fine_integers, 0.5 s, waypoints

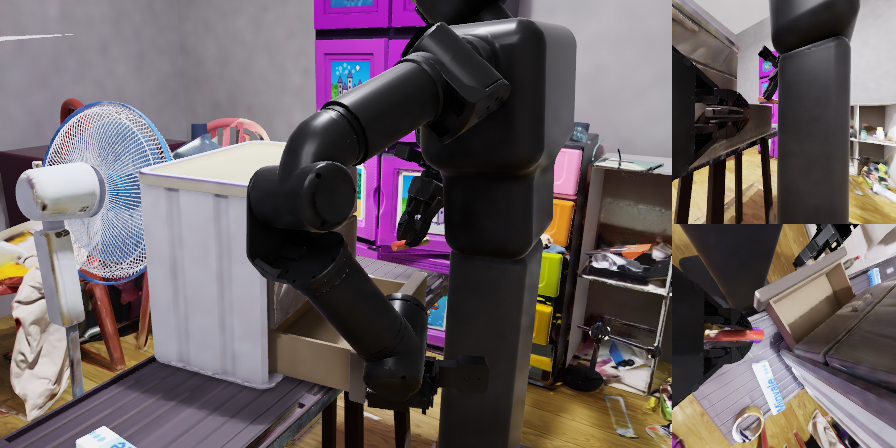R 195 -91 147, 22 41 -89, 89 -46 1, 21. L 74 141 80, 34 -94 -1, 1 1 -100, 12. Camera -286 998 540, 50 -82 -29, -85 -52 0
19516,-9123,14652,-24223,-14728,-6036,2082,7382,14078,8019,-3421,20407,-20222,1248

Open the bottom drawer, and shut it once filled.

19509,-9107,14651,-24219,-14730,-6052,0,6363,13883,8018,-3442,20442,-20318,0
